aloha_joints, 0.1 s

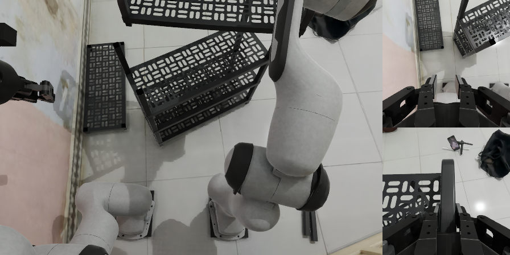R joints -29 -9 10 -82 10 108 -59, 572 -372 697, 58 -5 -82, -9 -100 -1, 22. L joints -3 -45 7 -86 5 57 -40, 180 279 747, 28 0 -96, 1 -100 0, 30. Camera -50 -39 1190, 35 0 -94, 1 -100 1
[-0.057, -0.788, 0.115, -1.499, 0.084, 1.002, -0.699, 0.35, -0.510, -0.161, 0.171, -1.439, 0.179, 1.879, -1.026, 0.25]

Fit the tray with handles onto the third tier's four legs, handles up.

[-0.057, -0.788, 0.115, -1.499, 0.084, 1.002, -0.699, 0.35, -0.491, -0.052, 0.146, -1.296, 0.311, 1.796, -1.249, 0.00]
